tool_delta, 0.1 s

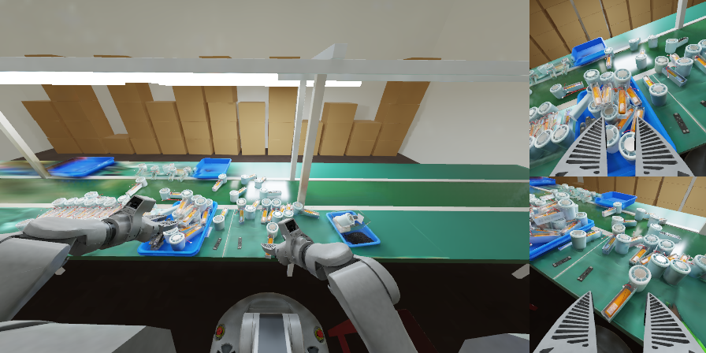R 40 532 406, -34 65 68, 87 -5 49, 86. L -377 460 441, 6 64 77, 93 25 -27, 49. Base. Camera 638, 0 50 87, 100 -1 0

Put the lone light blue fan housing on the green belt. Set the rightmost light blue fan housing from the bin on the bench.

R500500500500500500499 L500500500500500500501 B510497501
